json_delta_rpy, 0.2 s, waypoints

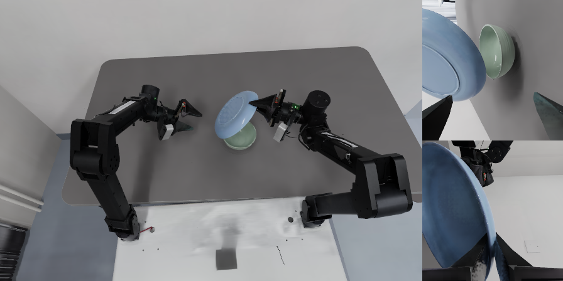R 321 -120 250, 35 94 -2, 3 1 100, 6. L 348 72 127, -3 -90 -43, 1 43 -90, 90. Camera -131 22 843, 48 -1 -88, -6 -100 -2

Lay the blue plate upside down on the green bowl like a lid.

{"right": {"position": {"x": 0.1, "y": -0.1, "z": -14.8}, "rotation": {"roll": 0.0, "pitch": -0.3, "yaw": 0.0}, "grip": 0.00}, "left": {"position": {"x": 0.0, "y": 0.1, "z": -0.2}}}
